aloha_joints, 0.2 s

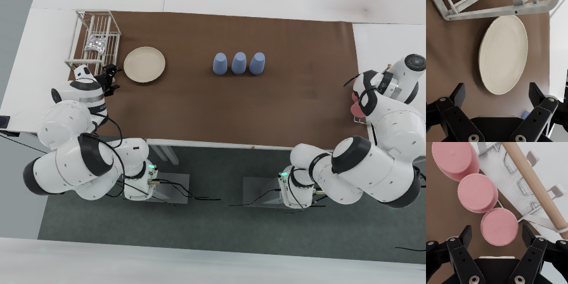R joints -22 -29 -16 -151 -17 134 17, 337 -687 160, 13 -19 -97, -68 -73 5, 78. L joints 9 -35 10 -167 -71 147 19, 407 500 125, 67 -35 -65, 58 -29 76, 87. Camera -222 12 1168, 30 1 -95, 5 -100 0
[0.161, -0.616, 0.183, -2.920, -1.243, 2.573, 0.333, 0.99, -0.385, -0.506, -0.283, -2.631, -0.289, 2.344, 0.295, 0.89]

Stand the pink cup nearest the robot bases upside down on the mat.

[0.161, -0.616, 0.183, -2.920, -1.243, 2.573, 0.333, 1.00, -0.386, -0.478, -0.286, -2.632, -0.293, 2.367, 0.298, 0.89]
